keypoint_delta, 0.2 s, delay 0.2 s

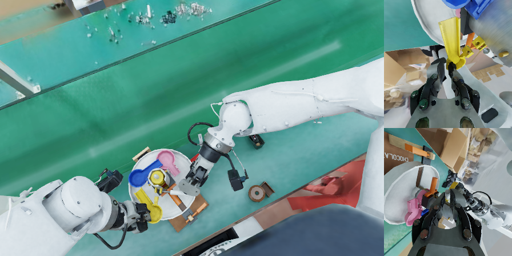R -14 657 44, -50 45 -74, -4 -87 -50, 10. L -123 663 -28, 42 90 -10, 80 -31 52, 5. Camera 910, 0 95 33, 100 0 0

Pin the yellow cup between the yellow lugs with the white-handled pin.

R500500500499491495500508505 L502501509496502496503499501
